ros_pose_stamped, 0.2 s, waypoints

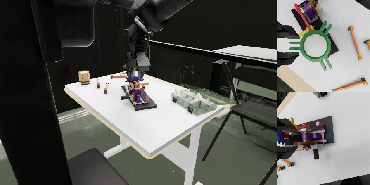R 206 -82 145, 19 33 -93, -89 45 -3, 34. L 349 30 178, -1 1 -100, 80 60 0, 33. Camera -279 -695 402, 59 71 -40, 77 -64 0
right_pose: {position: {x: 0.2063, y: -0.0822, z: 0.1452}, orientation: {x: -0.517, y: 0.834, z: 0.090, w: 0.171}}
right_gripper: {position: 0.0337}
left_pose: {position: {x: 0.3492, y: 0.0304, z: 0.1783}, orientation: {x: -0.446, y: -0.895, z: -0.003, w: 0.009}}
left_gripper: {position: 0.0333}

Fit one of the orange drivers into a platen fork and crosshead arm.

right_pose: {position: {x: 0.1849, y: -0.0506, z: 0.1464}, orientation: {x: -0.509, y: 0.833, z: 0.106, w: 0.190}}
right_gripper: {position: 0.0357}
left_pose: {position: {x: 0.3502, y: 0.0299, z: 0.1969}, orientation: {x: -0.446, y: -0.895, z: -0.002, w: 0.007}}
left_gripper: {position: 0.0343}
